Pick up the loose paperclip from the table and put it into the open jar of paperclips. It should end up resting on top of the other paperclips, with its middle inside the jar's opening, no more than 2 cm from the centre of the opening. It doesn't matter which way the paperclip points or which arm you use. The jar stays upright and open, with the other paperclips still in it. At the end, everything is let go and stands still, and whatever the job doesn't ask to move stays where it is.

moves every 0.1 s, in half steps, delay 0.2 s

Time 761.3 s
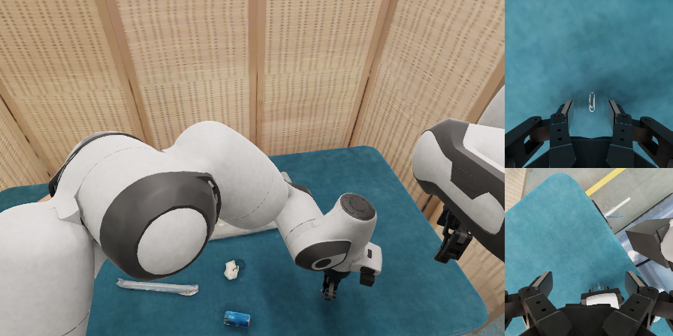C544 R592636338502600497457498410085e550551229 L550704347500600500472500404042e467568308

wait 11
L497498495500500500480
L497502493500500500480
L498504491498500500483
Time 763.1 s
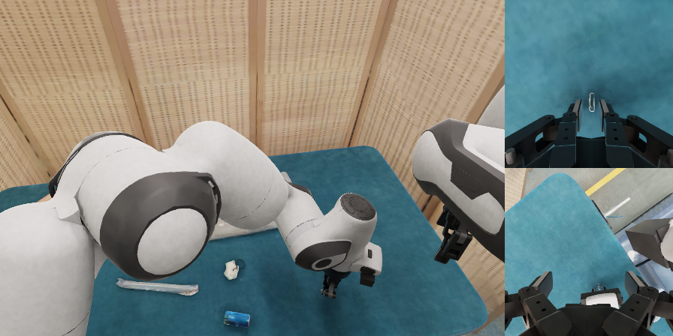C544 R592637338502600497457498410085e550551229 L550704347499600500472500404022e467568308

L497508493
L499510494
L501512496
L501514496
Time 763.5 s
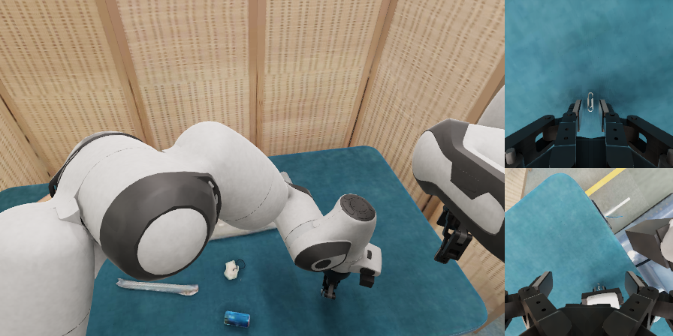C544 R592637338502600497457498410085e550551229 L549705346499600500472500404022e467568308

L502516498
L502518498
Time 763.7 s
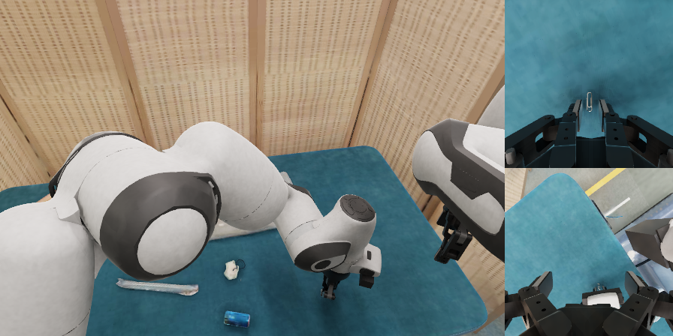C544 R592637338502600497457498410085e550551229 L549705346499600500472499404022e467568308

L502518498
L502520500
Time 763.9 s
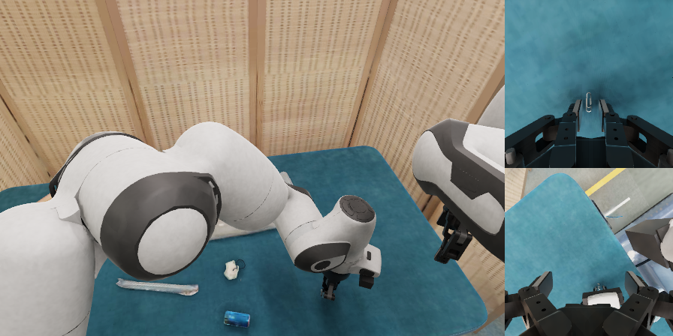C544 R592637338502600497457498410085e550551229 L549705346499600500472499404022e467568308

L502520502
L502520502
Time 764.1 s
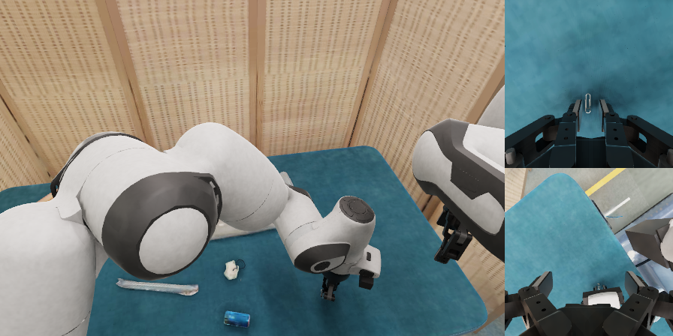C544 R592637338502600497457498410085e550551229 L549706346499600499472499404022e467569309

L502520502
L504520503
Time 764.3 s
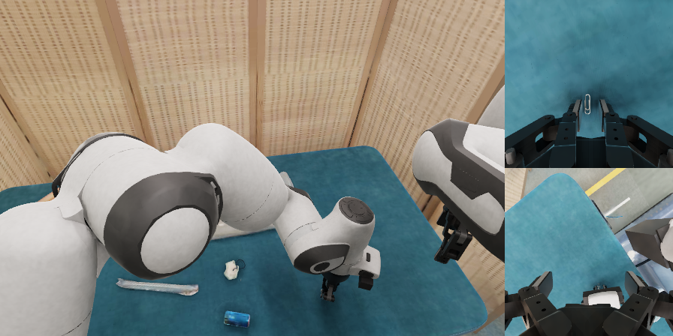C544 R592637338502600497457498410085e550551229 L549707346499600499472499404022e467569309

L504522503
L504524503500500498479
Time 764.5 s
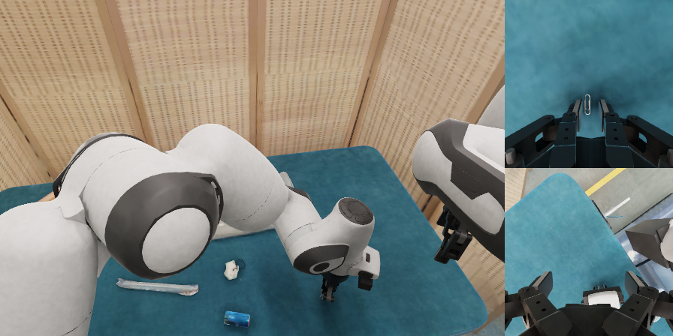C544 R592637338502600497457498410085e550551229 L549707346499600499472499404022e467569309

L502524502500500498479
L502524498500500500482
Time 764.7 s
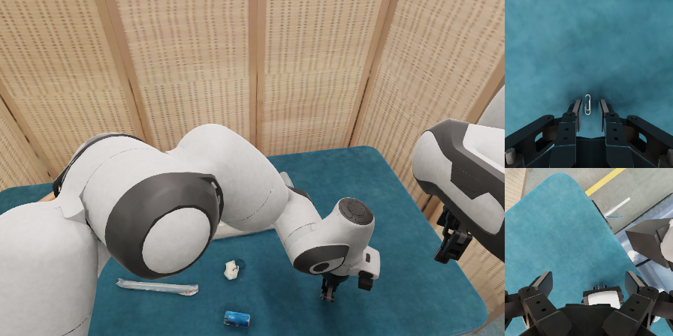C544 R592637338502600497457498410085e550551229 L549707346500600500472500404018e468569309

L501526494498500500491
L501526494498500500493
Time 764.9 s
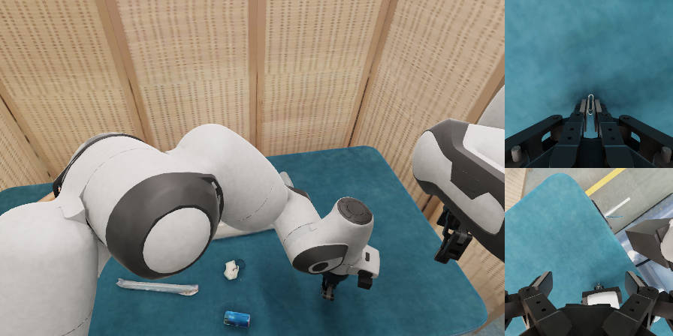C544 R592637338502600497457498410085e550551229 L549707347500600500472500404008e468569309

L501526494498500500493
L501526494498500500493
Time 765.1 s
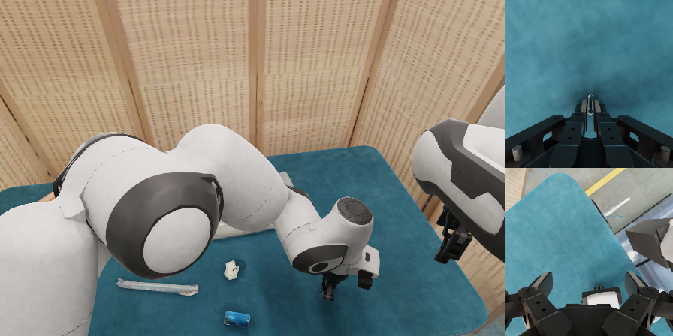C544 R592637338502600497457498410085e550551229 L549707347500600501472501404007e468569309

L501526494
L501524494
L501524494
L501526494
L501526494
L501524494
L501524494
L501522494
L500500500500500500493
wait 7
L493484503
L489466504
L457442514
L422424524
L375418533
